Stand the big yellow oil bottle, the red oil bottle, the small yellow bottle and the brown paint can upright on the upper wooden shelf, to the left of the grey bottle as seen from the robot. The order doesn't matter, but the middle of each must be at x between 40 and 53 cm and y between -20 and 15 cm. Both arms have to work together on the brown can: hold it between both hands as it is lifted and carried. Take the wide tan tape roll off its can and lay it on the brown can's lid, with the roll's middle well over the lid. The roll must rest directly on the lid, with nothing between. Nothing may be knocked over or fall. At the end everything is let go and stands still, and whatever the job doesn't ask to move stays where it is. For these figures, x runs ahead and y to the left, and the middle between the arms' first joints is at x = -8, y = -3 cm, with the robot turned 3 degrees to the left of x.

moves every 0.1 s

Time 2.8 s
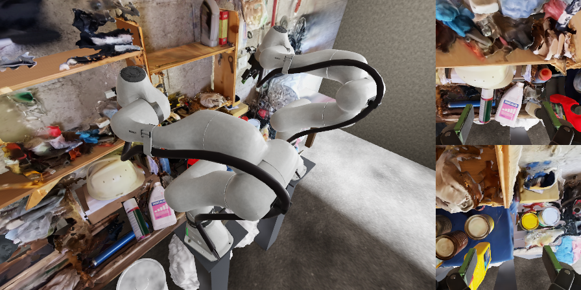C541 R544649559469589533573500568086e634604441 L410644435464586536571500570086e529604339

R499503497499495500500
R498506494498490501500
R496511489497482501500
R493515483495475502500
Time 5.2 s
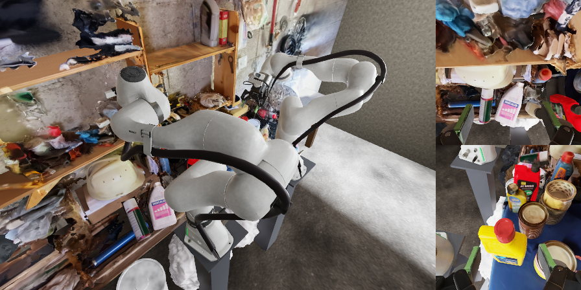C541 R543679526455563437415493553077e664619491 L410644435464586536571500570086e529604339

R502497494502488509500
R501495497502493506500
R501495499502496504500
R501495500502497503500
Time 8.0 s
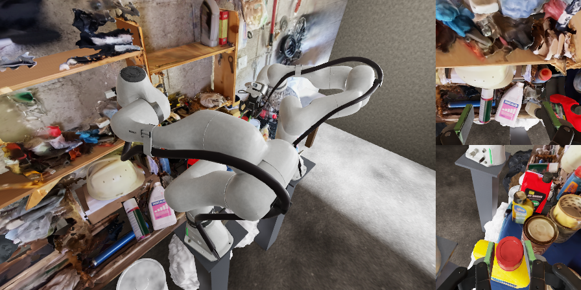C541 R538688515456560433412486545040e667626496 L410644435464586536571500570086e529604339

R498510498501502498478
R498509498502501498478
R499503498
R500497497
R502484496
R504471494
R505458493
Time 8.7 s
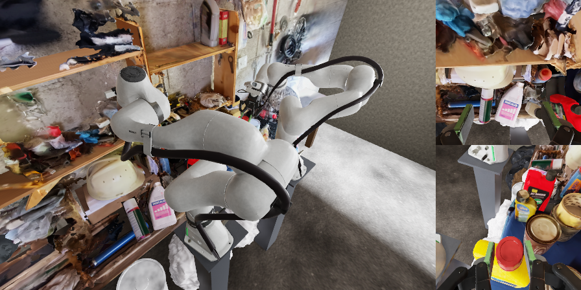C541 R539686514460564434411488543040e667626495 L410644435464586536571500570086e529604339

R505447492499503503490
R503447492498503505490
R502452492497503505490
R500465493497503505490
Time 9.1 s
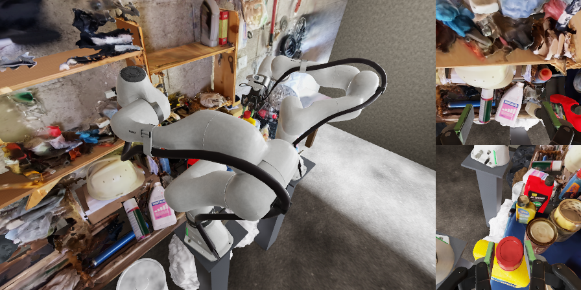C541 R541676513460565436411488544040e669629491 L410644435464586536571500570086e529604339

R498474494497502505490
R497480495496502504490e503508494
R496483495496502504490
R497483495496501504490
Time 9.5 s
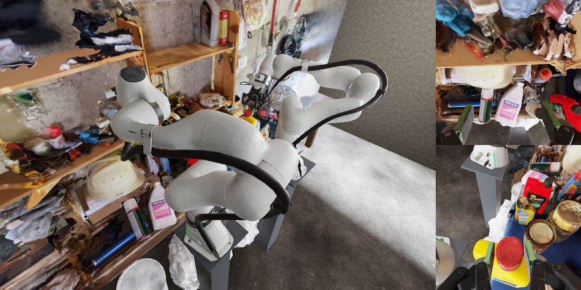C541 R541674513459565436411488544040e670631491 L410644435464586536571500570086e529604339

R496484495497501504490
R497485496497501504490
R498489497498501503490
R500494499
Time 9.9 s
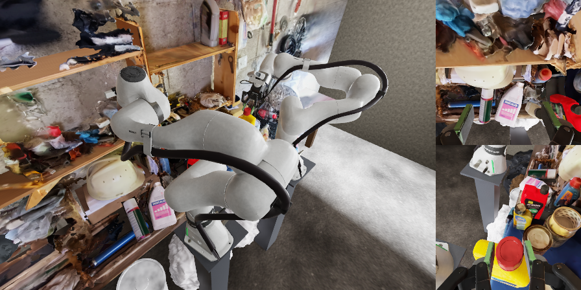C541 R540671512457562434412486545040e670632490 L410644435464586536571500570086e529604339

R500498500
hold
hold
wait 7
R497492498500503498490
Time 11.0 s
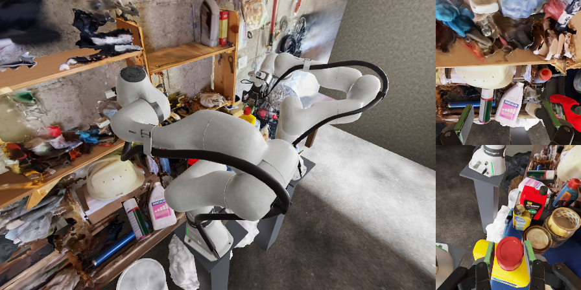C541 R541670512456561434412486546040e670632489 L410644435464586536571500570086e529604339

R494483497500506497490
R489468496500511496490
R485457497500515495490
R480443498501521495490
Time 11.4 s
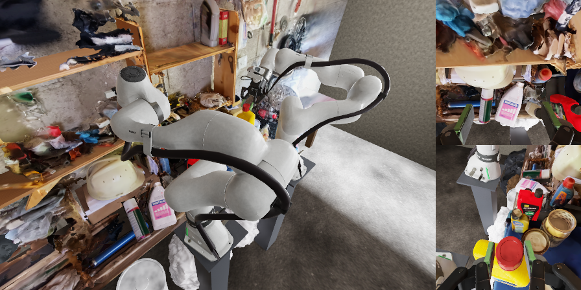C541 R537661509454563438416492554040e670630487 L410644435464586536571500570086e529604339

R478433498501525495490e497494474
R476425498501528495490e496491471
R476422500501530496490
R476421502501531496490
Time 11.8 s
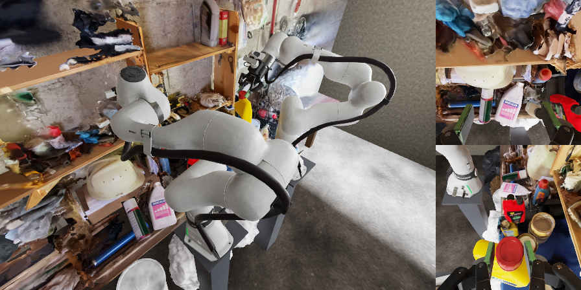C541 R530640506443566452433496574040e668628479 L410644435464586536571500570086e529604339

R476420504501531497490
R476419505500531498490
R475418507500531499490
R474417509500531499490
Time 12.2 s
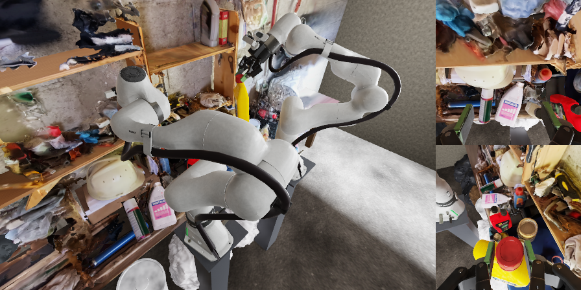C541 R525616502432567471459497591040e666624471 L410644435464586536571500570086e529604339

R471417512500531499490
R468416515500531499490
R466415518500532500490
R465413520500532501490
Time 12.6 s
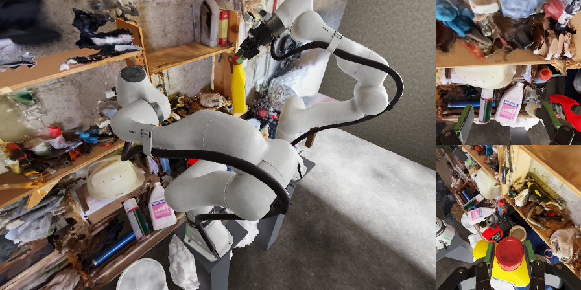C541 R520593499425566492488498599040e659617461 L410644435464586536571500570086e529604339

R465412522500532502490
R464410525500531503490
R464409529500531504490
R461410536500530504490
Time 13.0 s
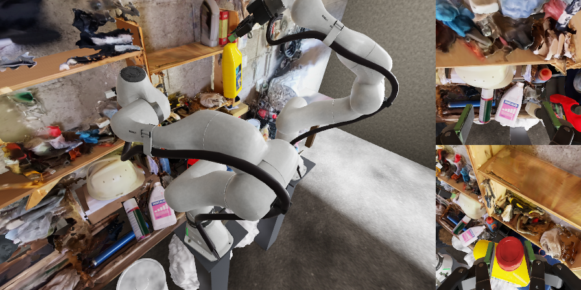C541 R512569497423563513517500599040e645606451 L410644435464586536571500570086e529604339

R460411543500530504490
R455418555500528503490 L509506502498498500500
R451423565500526503490 L518512504496496501500
R446435576500522502490 L535523507492493502500
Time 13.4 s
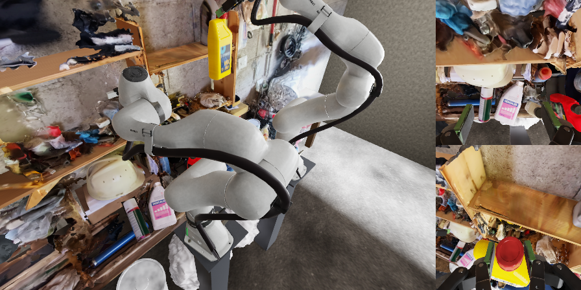C541 R500548501425559530540503592040e627595448 L412646436464587534570501571086e529604340

R443444583500519501490 L550530508488490503500
R442456589501514501490 L565537508486487505493
R442464591502511501490 L574540508486486507493
R444471591503508501490 L579543509488486509481
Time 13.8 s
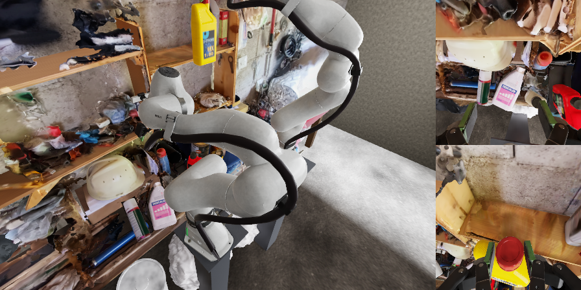C541 R483539516428559536549505587040e610584456 L430657441459590514561516577079e535609340

R445475590503507501490 L579544508490487510487
R447478588503506501490 L577545509493489511488
R449480588503506501490 L574545510496491511500
R452482585503505501490 L572546513501494512500
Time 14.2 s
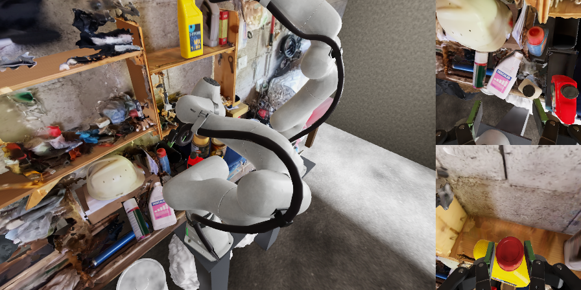C541 R468537530429560537550505587040e596578469 L454672446449586501551529581067e537617335

R454484584504505501490 L570547516505496512500
R457486580504505502490 L568549518510499512500
R460488578504505502490 L566550521514503511500
R465493573504505502490 L565551526518507510500
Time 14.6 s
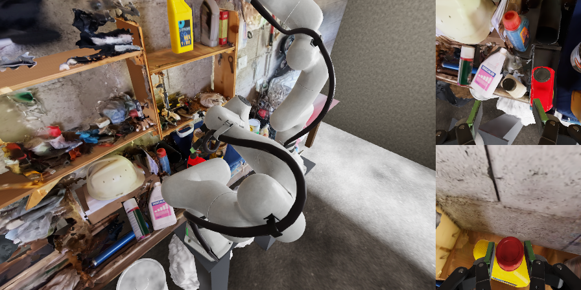C541 R456536543429560537550505587040e585576481 L477686452438578509547528584067e535622328

R469497569504505502490 L565552527520510508500e491517481
R479503559504505502490 L565552528521513507500e495519484
R487508550504505502490 L565550528522515506500
R495511541504505501490 L561543527521515505500
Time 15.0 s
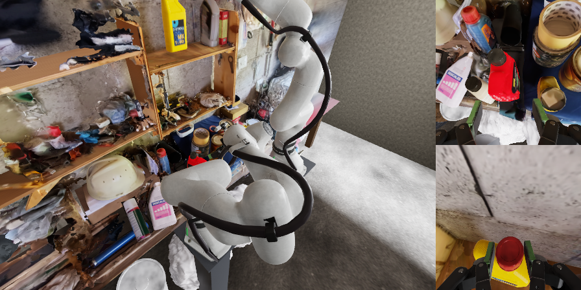C541 R449538550429560536550507587040e579577488 L497702461435568534557514581067e533628323

R500513536505505501490 L558537524519515504500
R503514534505505500490 L545528519515512503500
R505515532505505500490 L534519517512510502500
R508511531504505500490 L517508514508505501500
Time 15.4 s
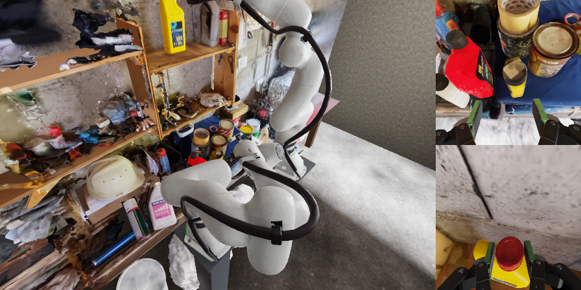C541 R447540550428559537550506587040e580577488 L512713465439560552568506573067e534633321

R509511532504505499490 L506499512506502501500
R509511533503505499490 L499494510505500500500
R508511534503505499490 L497493509504499500500
R508511535503505499490 L497493508504499500500
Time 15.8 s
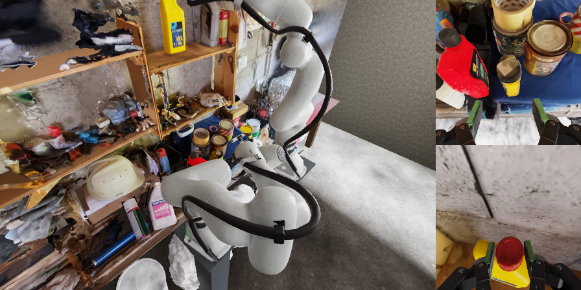C541 R448540550428558538550506586040e581577487 L513714466440560553569505572067e535634322

R508511535503505499490 L497493508504500501500
R507511531502504498490 L498493507504500501500
R505511522502503498490 L498495505503500501500
R503511513502501497490 L499497503
